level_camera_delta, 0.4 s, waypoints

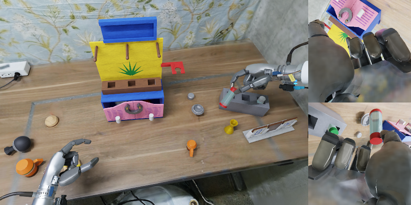R 310 596 482, -62 71 -33, 2 -40 -92, 24, tips -51 -143 235, -51 -179 236, -22 -139 139, -2 -145 134, 13 -153 127. L -205 630 243, 82 32 47, -51 3 86, 57, tips -58 137 219, -59 208 220, -21 150 135, -3 156 126, 14 163 110. Camera 793, 0 82 58, 100 0 0

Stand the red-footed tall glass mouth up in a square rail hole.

R414485456463507535476i500500500 L528472508509499483503t500501500
